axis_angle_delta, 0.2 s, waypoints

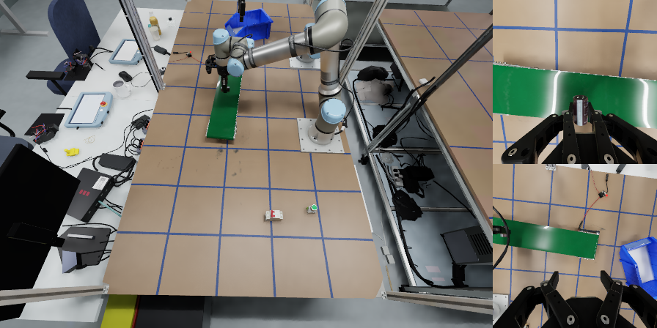R 494 -206 352, 6 -1 -100, 11 -99 1, 87. L 573 154 141, 0 0 -100, 4 -100 0, 31. Camera 465 1135 1015, -2 -48 -88, -100 -1 4

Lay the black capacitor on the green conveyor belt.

left position: -0.9 -11.0 -1.6; rotation: 0.00 0.00 -1.00 5.9; gripper: 0.0
